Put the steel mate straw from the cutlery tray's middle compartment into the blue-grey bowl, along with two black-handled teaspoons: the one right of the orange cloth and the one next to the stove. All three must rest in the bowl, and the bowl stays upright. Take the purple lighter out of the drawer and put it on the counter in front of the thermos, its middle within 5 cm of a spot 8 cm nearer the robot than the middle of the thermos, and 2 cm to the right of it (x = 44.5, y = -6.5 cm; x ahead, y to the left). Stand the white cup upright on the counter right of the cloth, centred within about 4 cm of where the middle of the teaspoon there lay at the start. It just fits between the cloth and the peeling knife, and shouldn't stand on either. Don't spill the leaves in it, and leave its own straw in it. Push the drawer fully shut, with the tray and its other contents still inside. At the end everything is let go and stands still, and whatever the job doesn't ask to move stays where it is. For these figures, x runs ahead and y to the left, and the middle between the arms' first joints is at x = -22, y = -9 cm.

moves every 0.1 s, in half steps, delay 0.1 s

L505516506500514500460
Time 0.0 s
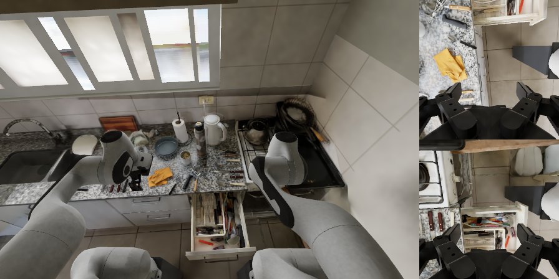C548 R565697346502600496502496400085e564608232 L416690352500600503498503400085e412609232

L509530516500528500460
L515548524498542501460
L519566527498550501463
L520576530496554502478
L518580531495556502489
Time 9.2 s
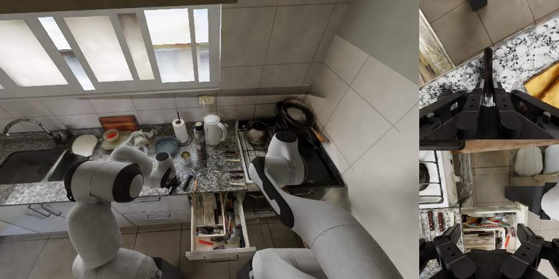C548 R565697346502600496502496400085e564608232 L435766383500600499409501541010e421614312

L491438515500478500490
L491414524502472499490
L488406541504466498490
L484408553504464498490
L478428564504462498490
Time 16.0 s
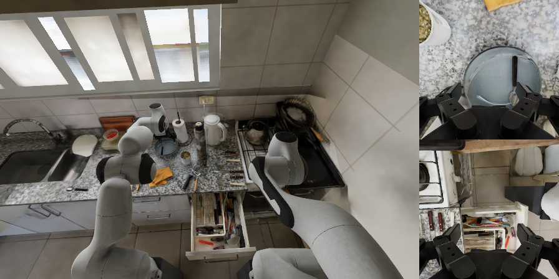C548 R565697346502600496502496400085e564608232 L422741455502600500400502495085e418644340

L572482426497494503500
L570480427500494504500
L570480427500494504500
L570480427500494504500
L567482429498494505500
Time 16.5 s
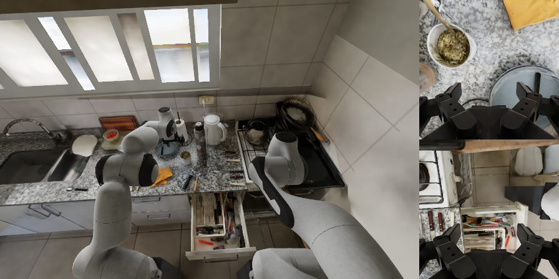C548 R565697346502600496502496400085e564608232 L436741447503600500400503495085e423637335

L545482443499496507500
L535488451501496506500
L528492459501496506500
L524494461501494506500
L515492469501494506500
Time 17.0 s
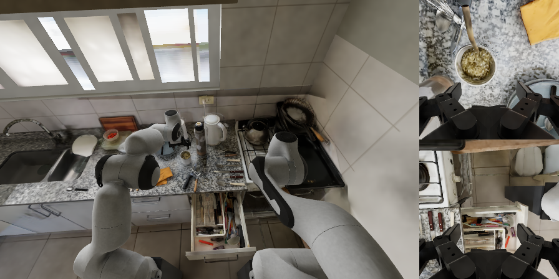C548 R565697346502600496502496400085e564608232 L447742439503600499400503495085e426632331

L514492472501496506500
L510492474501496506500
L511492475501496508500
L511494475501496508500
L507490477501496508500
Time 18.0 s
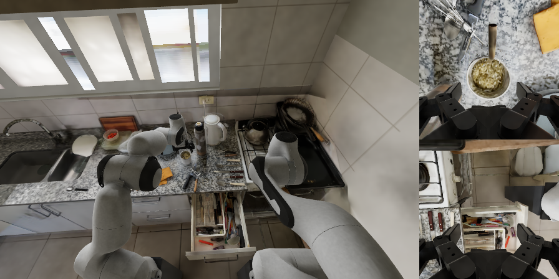C548 R565697346502600496502496400085e564608232 L452745435503600499400503494085e428631330

L496484486501496508500
L494482487501496508500
L494482487501496508500
L494482487501496508500
L496484486501498506500
L498488490
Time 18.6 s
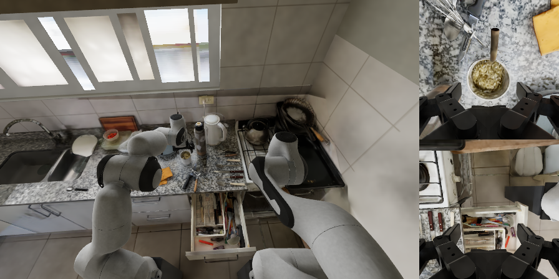C548 R565697346502600496502496400085e564608232 L452744434501600500400501493085e429631329

L497494493
L495500498
L496504500
L496506502
L497504503
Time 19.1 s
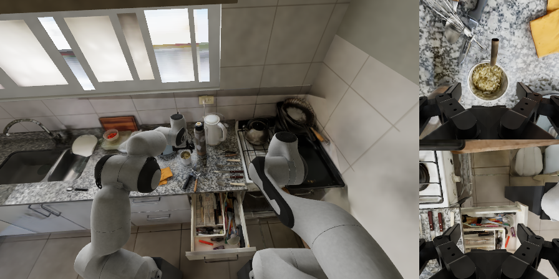C548 R565697346502600496502496400085e564608232 L452742433500600500400500493085e429629327

L498502505
L500502504
L500502504
L502502504
L502502504
L502502504
L502502504
L503502503
L503502503
L503502503
L503502503
L503502503
L502502504
L502502504
L502502504
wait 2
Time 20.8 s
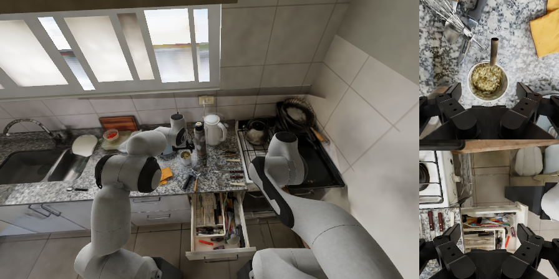C548 R565697346502600496502496400085e564608232 L452743433500600500400500493085e429629328

hold
L500508500
L500516500
L500522500
L500526500
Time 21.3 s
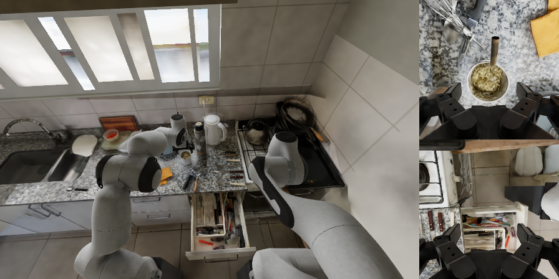C548 R565697346502600496502496400085e564608232 L452744433500600499400500493085e429630328

L501524502
L502524505
L502522505
L502520505
L502520505
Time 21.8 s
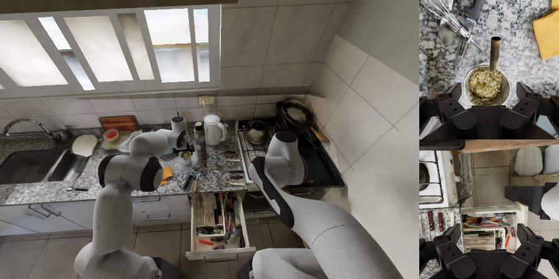C548 R565697346502600496502496400085e564608232 L452749432499600498400499493085e429632330

L502520505
L502520505
L502520505
L503520507
L503516507
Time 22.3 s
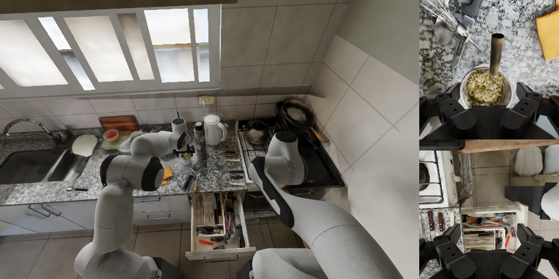C548 R565697346502600496502496400085e564608232 L452753432499600498400499493085e430633331

L503510507
L502504505
L502500505
L502500505
L503500503
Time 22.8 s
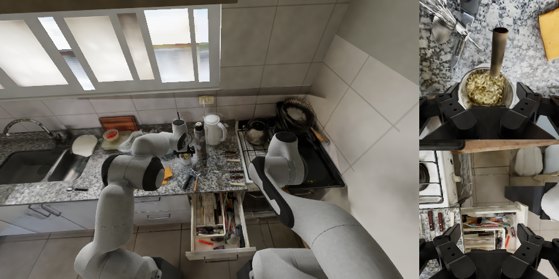C548 R565697346502600496502496400085e564608232 L452754433499600499400499493085e430634332

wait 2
L500502496
L500502496
L500502496
L500500496
L500500496
L500500496
hold
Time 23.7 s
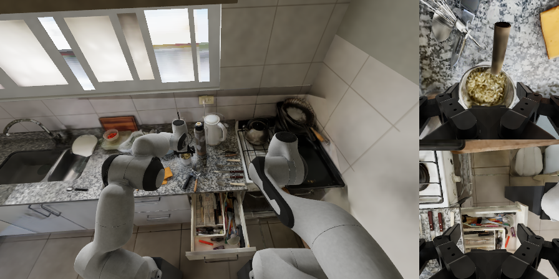C548 R565697346502600496502496400085e564608232 L452754434499600500400499493085e430635332

hold
L501496497
L502496499
L502496499
L499496498499500498460
L499496498499500498460
L499496498499500498460
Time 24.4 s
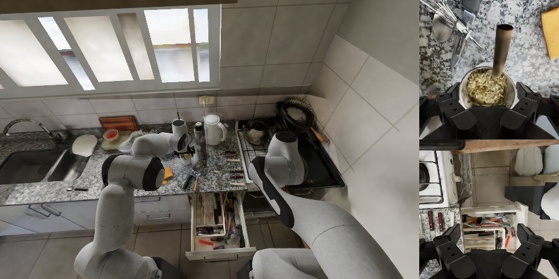C548 R565697346502600496502496400085e564608232 L452754433500600500400500493074e430634332

L499496498500500500460
L500496500500500500460
L500494500500500500460
L500494500
L500494500
L500494500
L500494500
L498480496
L497464493
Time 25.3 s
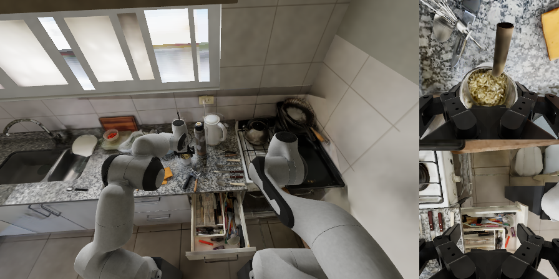C548 R565697346502600496502496400085e564608232 L452754433500600500400500492074e430634331

L493450485
L492440477
L487440462
L484444450
L479458433
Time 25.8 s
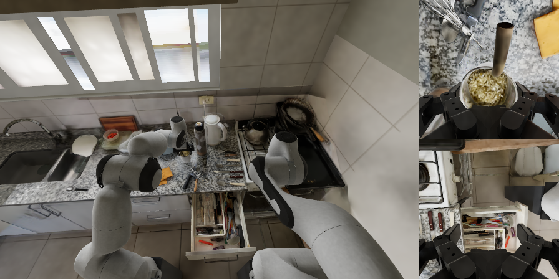C548 R565697346502600496502496400085e564608232 L452745432501600501400501492074e429629328

L472470418
L468484409
L465494408
L465500408
L464502409
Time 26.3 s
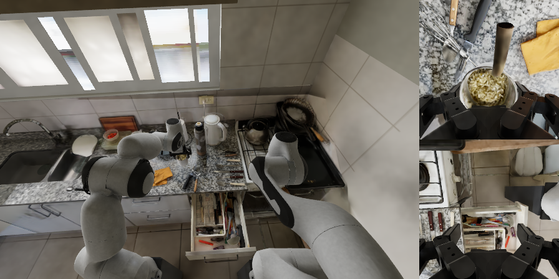C548 R565697346502600496502496400085e564608232 L448741420501600499400501492074e426620319

L464500409
L463498412
L463496412
L463494413
L462494414
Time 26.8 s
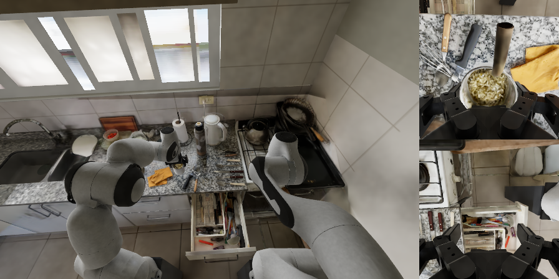C548 R565697346502600496502496400085e564608232 L443742402501600498400501492074e423612308

L462496416
L462504420
L466512428
L472510451
L478518470
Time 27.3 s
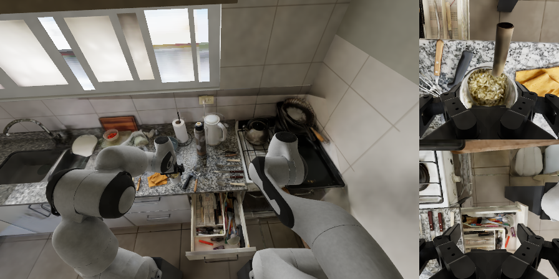C548 R565697346502600496502496400085e564608232 L439744389501600498400501491074e420608301

L484522488
L486518498
L488522503
L490524507
L490528511
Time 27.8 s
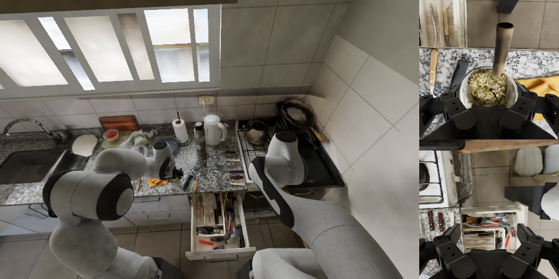C548 R565697346502600496502496400085e564608232 L438747384501600499400501491074e420607299

L490528513
L490530513
L490532513
L492530512
L492532512
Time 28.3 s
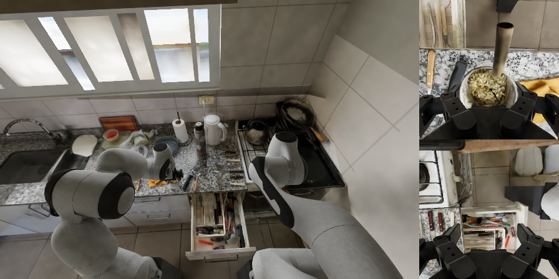C548 R565697346502600496502496400085e564608232 L438749384501600499400501491074e420608300

L492532512
L492528512
L493524514
L493518514
L493516514
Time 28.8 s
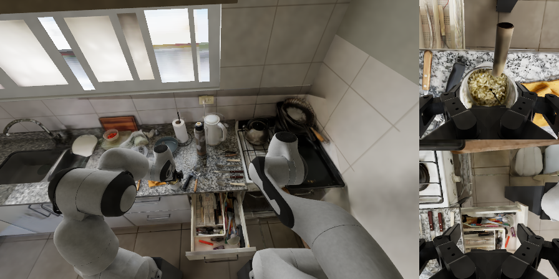C548 R565697346502600496502496400085e564608232 L437752384501600499400501492074e421609302

L493514514501502502514
L493514514501502502511
L493514514501502502511
L495512513501502502507
L498508510
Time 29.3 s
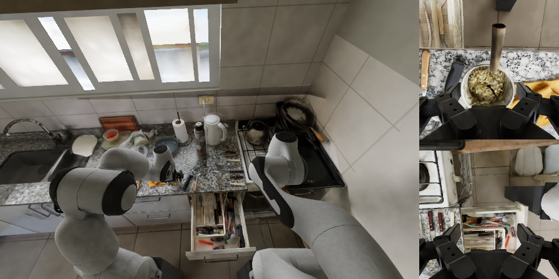C548 R565697346502600496502496400085e564608232 L437753384501600500400501492084e421609303

L500506509
L501502506
hold
hold
hold
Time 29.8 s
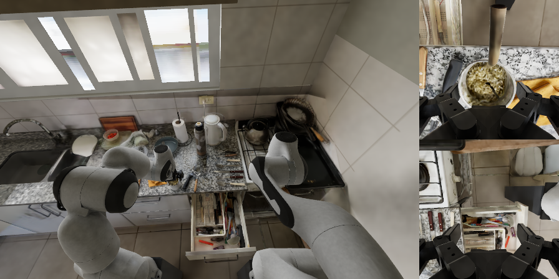C548 R565697346502600496502496400085e564608232 L437754386500600500400500493084e421610304

L500498496
L500498496
L500498496
L500498496
L500498496
L500498496
L500498496
L500498496
L500498496
L500498496
L501498497
L501498497
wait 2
L501480497
L501460497
L502432499
L504408500
L527406501
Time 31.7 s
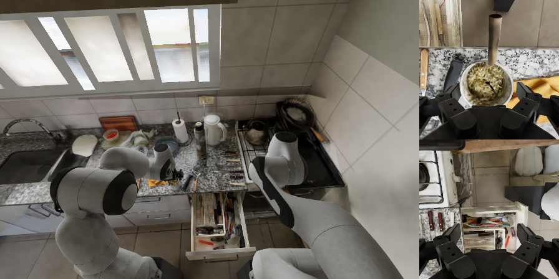C548 R565697346502600496502496400085e564608232 L436750385500600499400500493084e421609302

L548414500
L571444497
L588470496
L593494487500500500460
L594504480500498500460
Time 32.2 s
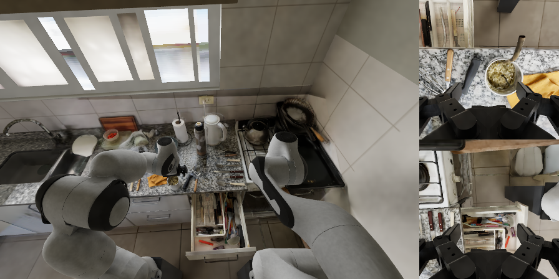C548 R565697346502600496502496400085e564608232 L448738384500600500400500493083e421605294

L586512468500498500460
L579516460500498500460
L569522449500498500463
L563526441500496500474
L561526435502496499487
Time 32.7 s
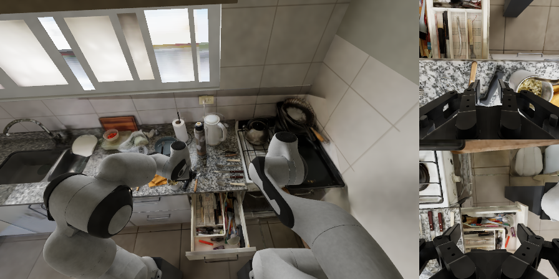C548 R565697346502600496502496400085e564608232 L463740376499600499400499492017e424605292

L560526434
L559522432
L559520432
L559518432503496497500
L558518433503496497500
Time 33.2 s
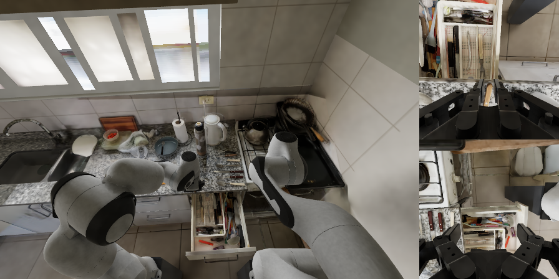C548 R565697346502600496502496400085e564608232 L474745364499600498400499491016e427605291

L556522433503496497500
L556528435505496496500
L554542441505496498500
L552554446
L548572456501496497500
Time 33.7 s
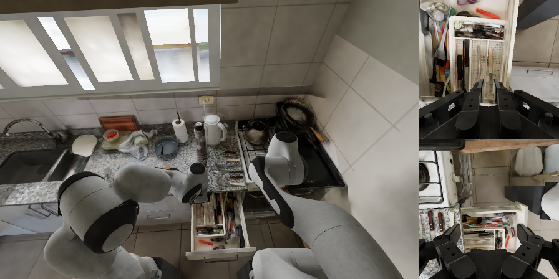C548 R565697346502600496502496400085e564608232 L484750350499600500401499488016e431606290

L544588467
L538602481498496496500
L533610490
L527612501499494498500
L523612512
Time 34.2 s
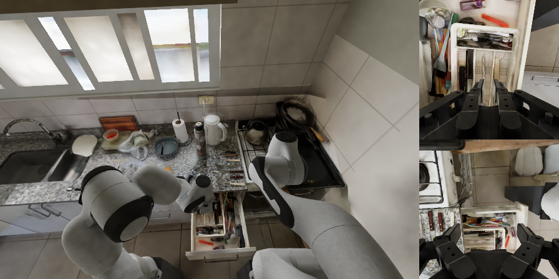C548 R565697346502600496502496400085e564608232 L489764343499600500401499487016e439612298

L522612521
L523608522
L521584521
L520574520501496497500
L520564520
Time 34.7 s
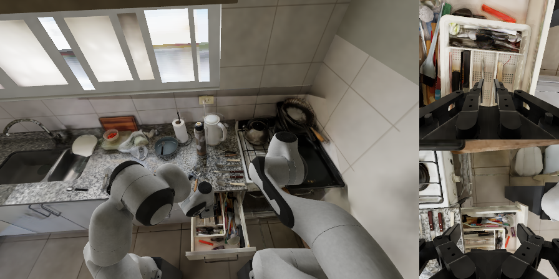C548 R565697346502600496502496400085e564608232 L489779344499600499401498485016e448620307

L519558518
L518546516
L517542514
L517540514
L517538514
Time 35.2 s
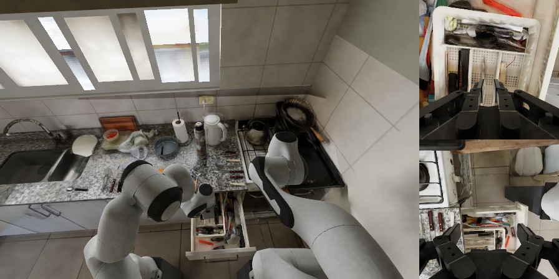C548 R565697346502600496502496400085e564608232 L490786345498600499401498485016e452626311

L516538512
L516534512
L515534513
L515534513
L515534513
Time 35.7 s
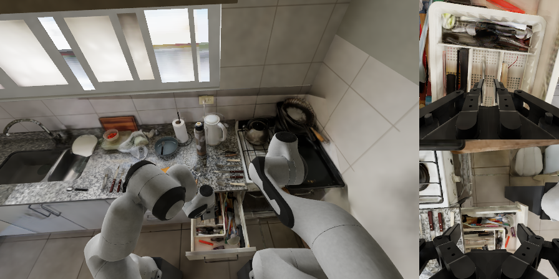C548 R565697346502600496502496400085e564608232 L490790345498600499401498485016e454629313

L514528511
L516524511
L516520511
L516518511
L514516511
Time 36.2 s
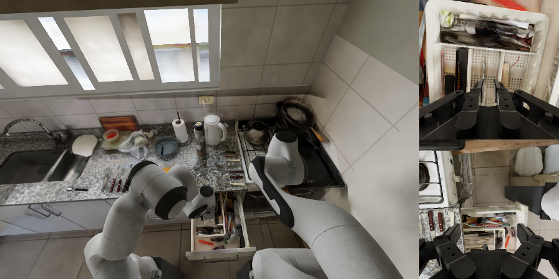C548 R565697346502600496502496400085e564608232 L490791346498600499401498485016e455630314

L513516510
L510516509
L507514506
L503508503
hold
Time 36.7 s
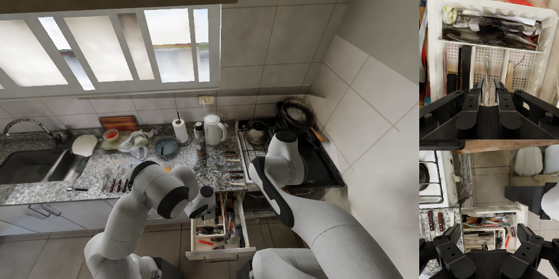C548 R565697346502600496502496400085e564608232 L492794347500600500401500484016e456632315

hold
L500494500
L500494500
L500494500
L499494498
L499494498
L499494498
L499494498
L499494498
L500504504
L500514511
L501524517
L502534519
L501536517
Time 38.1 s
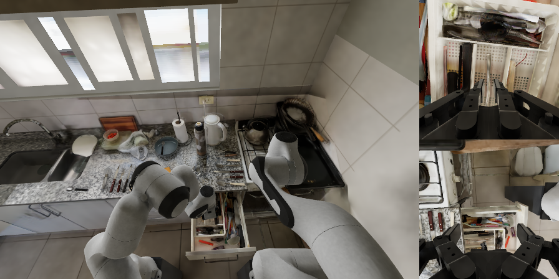C548 R565697346502600496502496400085e564608232 L492794348500600500401500484016e457634316

L501542513
L500544509
L501538506
L500538504
L500538504
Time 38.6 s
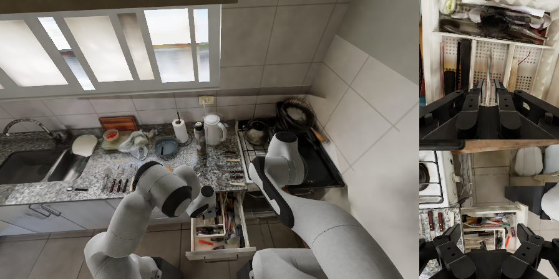C548 R565697346502600496502496400085e564608232 L492798349499600500401499483016e458636317

L500532504
L499532503
L499532503
L499528503
L500524504
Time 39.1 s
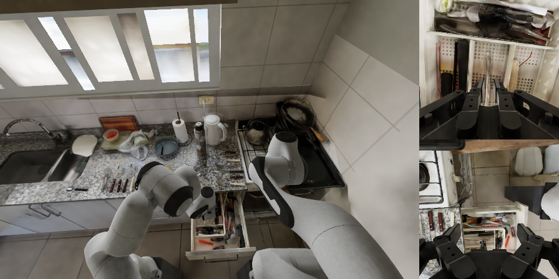C548 R565697346502600496502496400085e564608232 L492800349500600500401499483016e459638318

L500522504
L502520504
L502520504
L502520504
L500518504
L500514504
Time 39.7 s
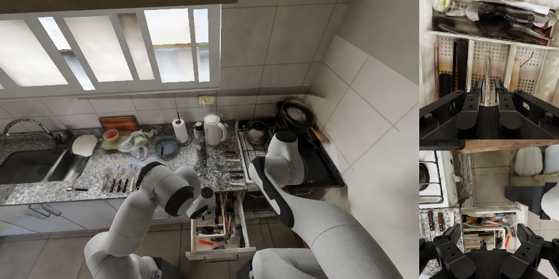C548 R565697346502600496502496400085e564608232 L492802349500600500401500483016e459639319

L499508503
hold
hold
hold
hold
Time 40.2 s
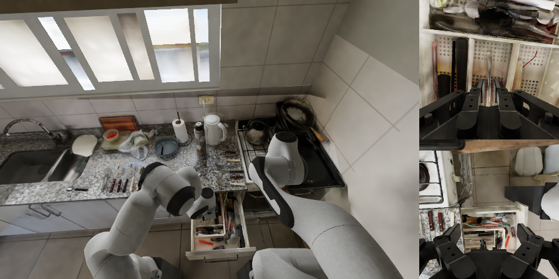C548 R565697346502600496502496400085e564608232 L492803349500600500401500484016e460641320

hold
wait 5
L497500499500498500494
L495502498500498500494
L497504497500498500495
L498506495
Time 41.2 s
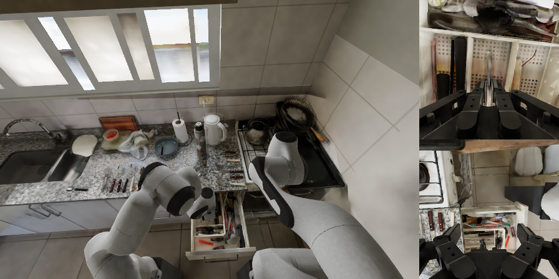C548 R565697346502600496502496400085e564608232 L491803350500600500401500484010e460641320

L503508492
L503508492
L503510492
L503510492
L503510492499500498489
L503510492499500498489
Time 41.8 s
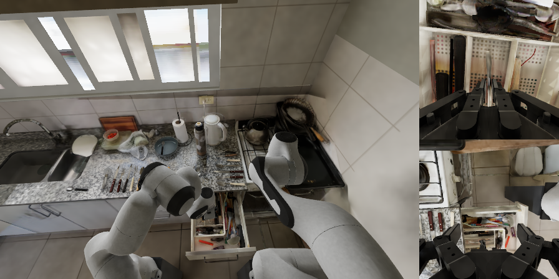C548 R565697346502600496502496400085e564608232 L491803350500600500401500484010e460641320

L503510492499500498490
L501510493499500498491
L501510493499500498491
L501510493497500499491
L501510493
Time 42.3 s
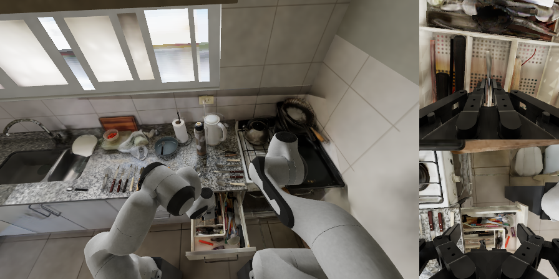C548 R565697346502600496502496400085e564608232 L491803350500600501401500484008e460641320

L501510493
L501510493
L501510493
L502498490
L502484490
L502468486
L503452481
L501426469
L502402460
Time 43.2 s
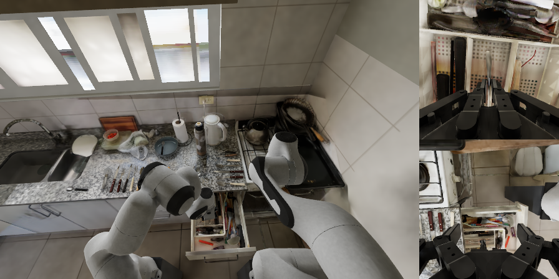C548 R565697346502600496502496400085e564608232 L492803349501600500401501484008e459641320

L500404470
L496416482
L493434490
L495452494
L495462494
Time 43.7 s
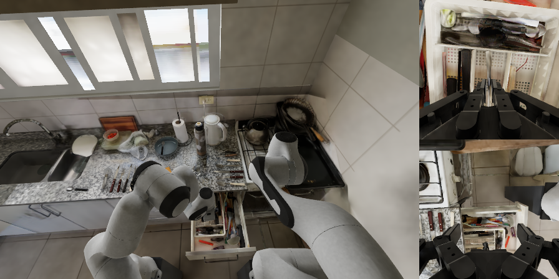C548 R565697346502600496502496400085e564608232 L492795345501600499401501485008e457634316

L498466495
L501466497
L504468500
L504476500
L503486501
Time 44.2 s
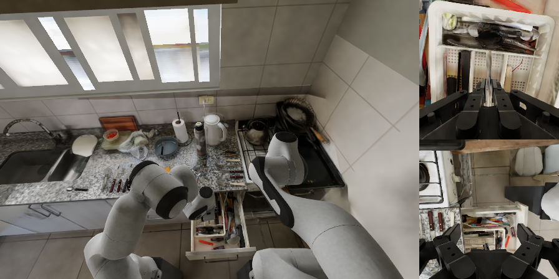C548 R565697346502600496502496400085e564608232 L492792345500600499401500484008e455631315

hold
L500506500
L500510500
L501510502
L502510504
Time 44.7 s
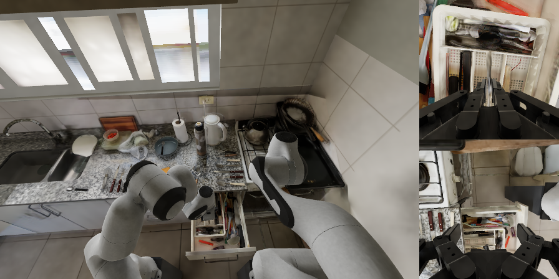C548 R565697346502600496502496400085e564608232 L491790344500600499401500484008e455629313

L502508504
L502508504
L502508504
L502508504
L502508504
L502508504
L504506505
L507504506
L507502506
L504502505
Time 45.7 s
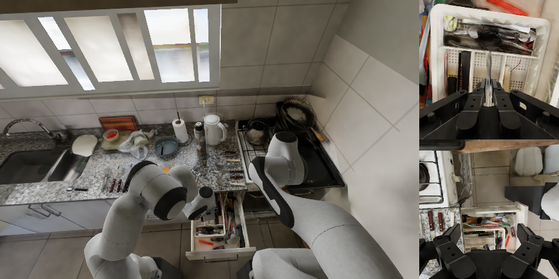C548 R565697346502600496502496400085e564608232 L491791344500600499401500484008e455630313

hold
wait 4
L501482488
L501466478
L501440469
L499412463
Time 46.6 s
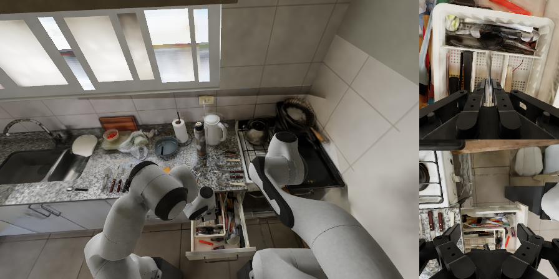C548 R565697346502600496502496400085e564608232 L493791344501600499401500484008e454628312

L493386466
L486370469
L481362473
L476362476
L472368477
